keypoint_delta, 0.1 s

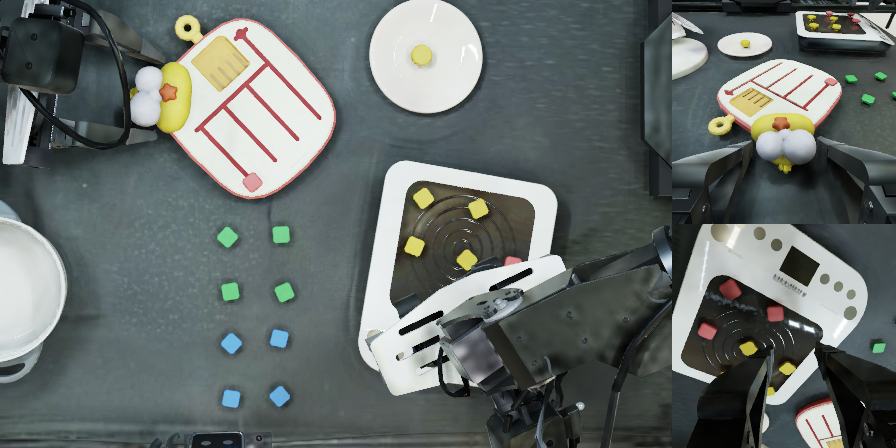R 176 807 -64, -2 100 0, -92 -1 -40, 31. L -59 865 104, 87 46 -14, -14 -4 -99, 55. Camera 884, 11 99 0, 99 -11 0

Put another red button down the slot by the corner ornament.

R513510489507500502498501499 L500500500506502540494498460
